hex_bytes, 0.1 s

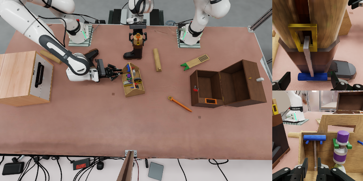R -119 813 430, 90 35 26, 27 3 -96, 24. L 17 831 682, 3 76 -65, -100 1 -4, 83. Camera 936, 0 95 32, 100 0 0

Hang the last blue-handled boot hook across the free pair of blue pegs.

800800800800800800BA87FE7FB801800800800135
